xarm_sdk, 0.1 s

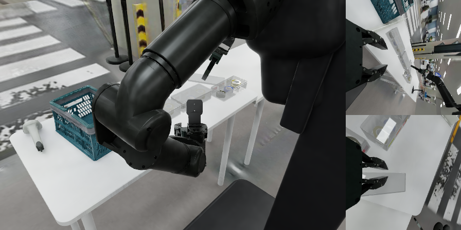R 537 -383 46, 34 17 -92, 45 -89 0, 25. L 214 96 121, 67 -63 -39, -68 -73 1, 60. Camera -291 667 709, 59 -56 -58, -69 -72 0
right.set_servo_cartesian([536.7, -383.0, 45.5, -179.9, -22.5, 26.5])
right.set_gripper_position(219)
left.set_servo_cartesian([213.8, 96.4, 121.0, 179.1, -66.9, -42.1])
left.set_gripper_position(516)

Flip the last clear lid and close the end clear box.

right.set_servo_cartesian([534.4, -384.5, 21.8, -179.9, -21.9, 26.3])
right.set_gripper_position(197)
left.set_servo_cartesian([213.8, 96.3, 121.1, 179.1, -66.9, -42.1])
left.set_gripper_position(519)
